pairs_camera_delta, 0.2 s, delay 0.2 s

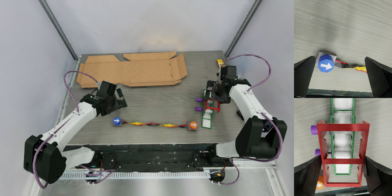R 373 9 848, 10 11 99, 98 18 -12, 71. L -169 52 835, 4 -2 100, 92 -40 -4, 93. Camera 853, -2 -50 -87

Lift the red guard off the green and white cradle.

R: position x=+11 y=-55 z=+21 rotation rx=-0.2 ry=-0.2 rz=+0.1 grip=-42 | L: position x=+0 y=+0 z=+0
